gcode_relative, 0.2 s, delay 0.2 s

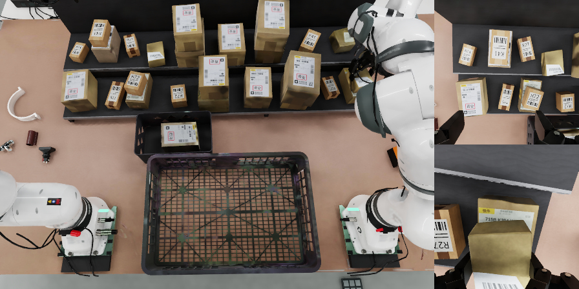R 529 -553 135, -18 -2 -98, 18 -98 -2, 71. L 586 495 460, 7 -4 -100, 5 -100 5, 89. Camera -90 32 1040, 34 0 -94, -1 -100 -1

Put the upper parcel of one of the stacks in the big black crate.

T1 G91 G1 X-0.6 Y0.2 Z0.4 A0.0 B0.0 C0.0 S65.5
